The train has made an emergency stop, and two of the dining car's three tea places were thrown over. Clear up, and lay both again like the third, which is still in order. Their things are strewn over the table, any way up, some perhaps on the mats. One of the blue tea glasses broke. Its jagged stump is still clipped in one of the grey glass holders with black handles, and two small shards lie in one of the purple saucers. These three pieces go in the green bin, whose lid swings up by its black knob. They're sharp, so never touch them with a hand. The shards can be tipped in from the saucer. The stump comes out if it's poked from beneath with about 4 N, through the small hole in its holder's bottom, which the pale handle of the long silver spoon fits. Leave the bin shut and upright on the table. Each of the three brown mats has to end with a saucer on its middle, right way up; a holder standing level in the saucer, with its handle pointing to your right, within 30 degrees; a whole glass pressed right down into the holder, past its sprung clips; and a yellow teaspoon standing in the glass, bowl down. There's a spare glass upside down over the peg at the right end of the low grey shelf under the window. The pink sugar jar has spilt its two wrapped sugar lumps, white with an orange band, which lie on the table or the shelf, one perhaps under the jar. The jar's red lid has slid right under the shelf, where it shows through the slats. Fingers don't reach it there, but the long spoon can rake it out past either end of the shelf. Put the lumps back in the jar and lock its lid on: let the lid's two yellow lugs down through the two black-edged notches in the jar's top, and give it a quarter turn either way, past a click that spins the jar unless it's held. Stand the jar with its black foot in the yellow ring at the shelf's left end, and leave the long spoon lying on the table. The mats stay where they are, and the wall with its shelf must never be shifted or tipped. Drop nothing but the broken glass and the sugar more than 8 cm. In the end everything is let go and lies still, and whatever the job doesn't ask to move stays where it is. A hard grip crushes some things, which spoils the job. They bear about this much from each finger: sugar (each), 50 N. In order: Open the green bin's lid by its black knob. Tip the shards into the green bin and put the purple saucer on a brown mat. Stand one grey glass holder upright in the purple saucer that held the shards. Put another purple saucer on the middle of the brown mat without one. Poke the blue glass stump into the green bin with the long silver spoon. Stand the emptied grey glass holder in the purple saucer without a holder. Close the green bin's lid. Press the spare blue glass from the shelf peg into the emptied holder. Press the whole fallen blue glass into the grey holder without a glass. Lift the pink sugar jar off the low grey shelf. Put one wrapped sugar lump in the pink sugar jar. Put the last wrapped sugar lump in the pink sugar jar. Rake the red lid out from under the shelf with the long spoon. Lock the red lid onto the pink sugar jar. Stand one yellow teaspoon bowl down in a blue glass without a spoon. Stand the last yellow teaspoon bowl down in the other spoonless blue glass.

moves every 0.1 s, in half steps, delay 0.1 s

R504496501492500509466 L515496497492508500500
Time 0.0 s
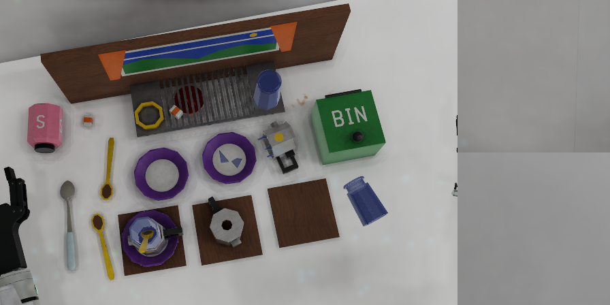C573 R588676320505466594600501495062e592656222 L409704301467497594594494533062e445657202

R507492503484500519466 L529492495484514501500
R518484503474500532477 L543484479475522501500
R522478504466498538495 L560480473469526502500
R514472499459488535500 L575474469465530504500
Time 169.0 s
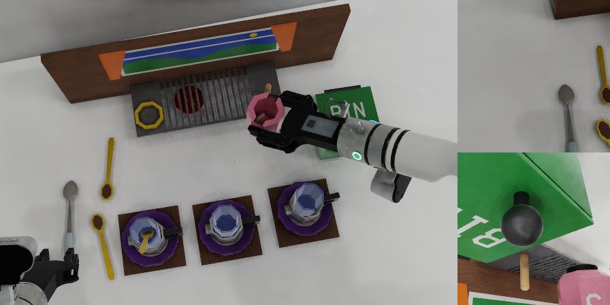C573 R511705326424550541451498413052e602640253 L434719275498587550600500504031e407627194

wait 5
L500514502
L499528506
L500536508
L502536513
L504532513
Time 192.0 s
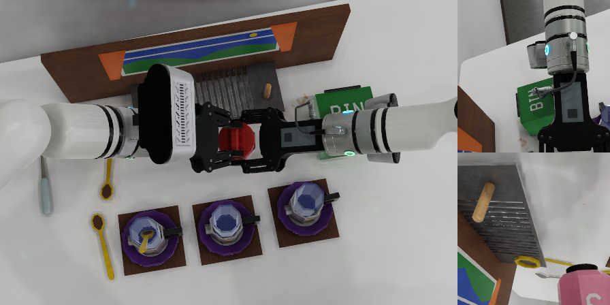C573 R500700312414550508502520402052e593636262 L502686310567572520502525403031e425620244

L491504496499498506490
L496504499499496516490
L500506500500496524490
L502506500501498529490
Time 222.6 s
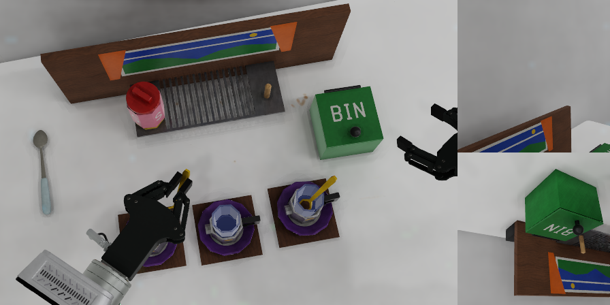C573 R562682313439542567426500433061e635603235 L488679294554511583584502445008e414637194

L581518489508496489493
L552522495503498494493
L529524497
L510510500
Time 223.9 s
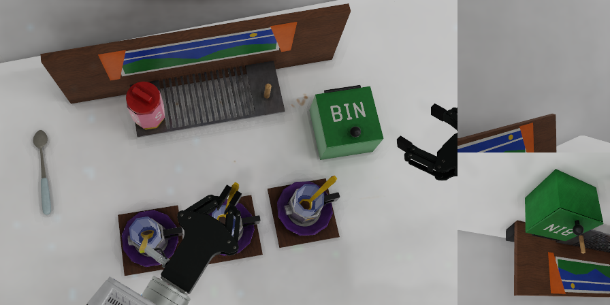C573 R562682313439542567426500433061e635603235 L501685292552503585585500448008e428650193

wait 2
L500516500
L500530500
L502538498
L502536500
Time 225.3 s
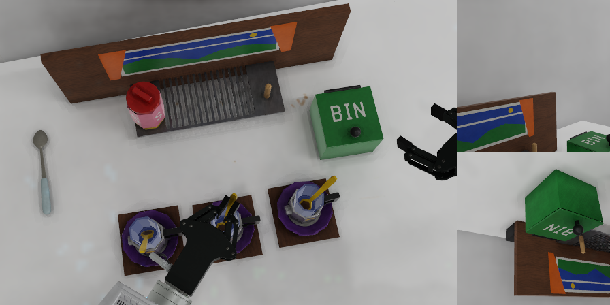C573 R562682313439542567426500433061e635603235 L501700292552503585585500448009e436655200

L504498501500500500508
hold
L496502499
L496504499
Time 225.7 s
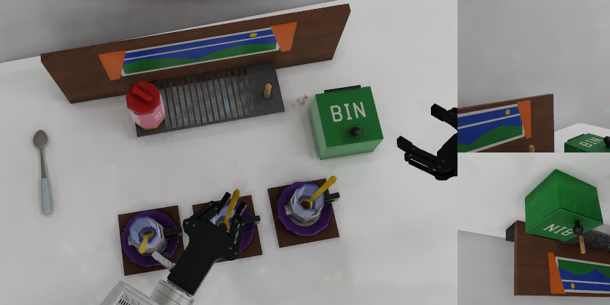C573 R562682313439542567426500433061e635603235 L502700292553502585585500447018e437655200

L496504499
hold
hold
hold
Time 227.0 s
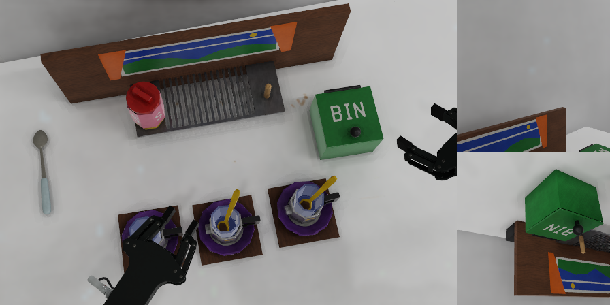C573 R562682313439542567426500433061e635603235 L482681282552508585586499448037e414636186

L387474485488500510500
L382480488490500510500
L381484492492500511500
L392496490490500510500
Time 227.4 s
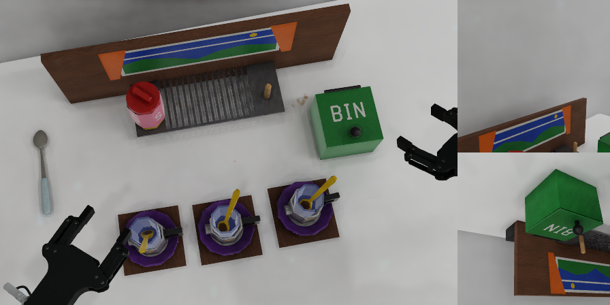C573 R562682313439542567426500433061e635603235 L459676280550517585586498450048e404617185

L402500490492500511500
L426502492494500509500
L446504494495500507500
L476502498
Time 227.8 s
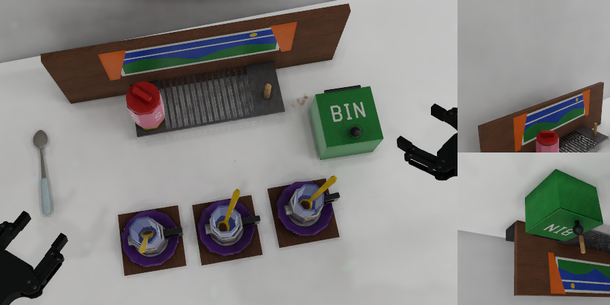C573 R562682313439542567426500433061e635603235 L441676278548524584587499451048e401607187

L492500499
hold
hold
hold
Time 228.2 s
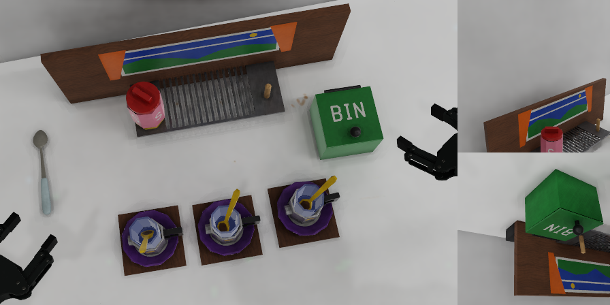C573 R562682313439542567426500433061e635603235 L439676278548525584587500451048e401606187

hold
hold
hold
hold
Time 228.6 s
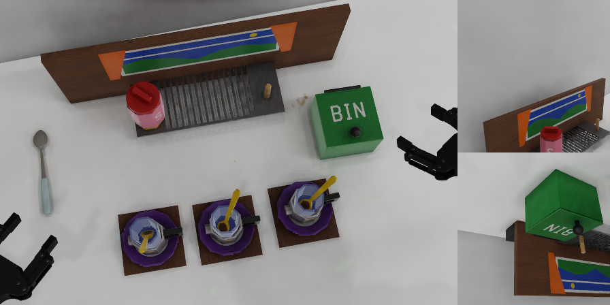C573 R562682313439542567426500433061e635603235 L439676278548526584587500450048e401606187

hold
hold
hold
hold
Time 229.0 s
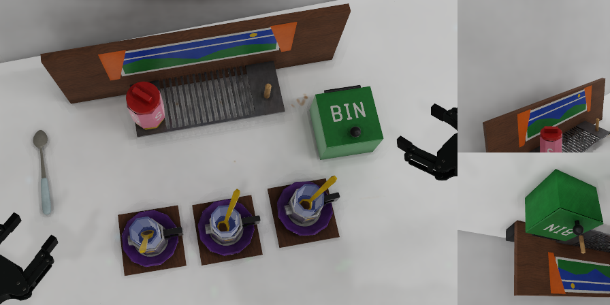C573 R562682313439542567426500433061e635603235 L439676278548526584587500450048e401606187

hold
hold
hold
hold
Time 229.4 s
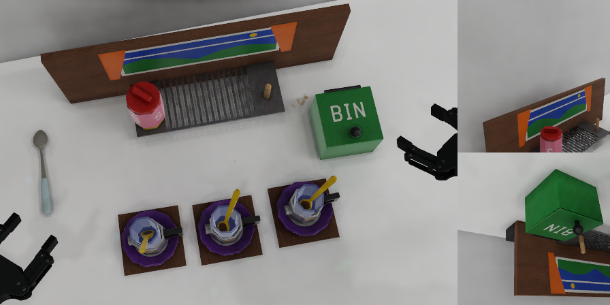C573 R562682313439542567426500433061e635603235 L439676278548526584587500450048e401606187

done
